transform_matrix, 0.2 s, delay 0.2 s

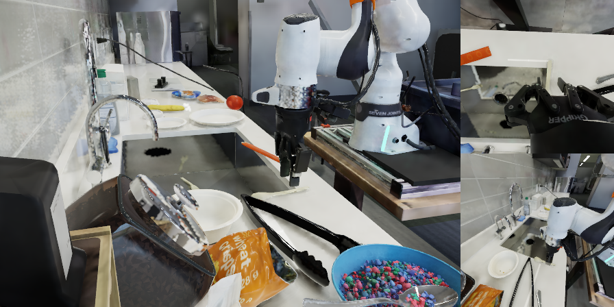R 348 219 212, -1 -2 -100, -7 100 -2, 49. Camera 639 931 553, -20 -92 -35, -98 21 0
matrix: -0.998 -0.067 -0.007 0.348 -0.067 0.998 -0.019 0.219 0.008 -0.018 -1.000 0.212; gripper: 0.049

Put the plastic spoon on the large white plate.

matrix: -0.997 -0.071 -0.003 0.345 -0.071 0.997 0.007 0.224 0.002 0.007 -1.000 0.189; gripper: 0.050
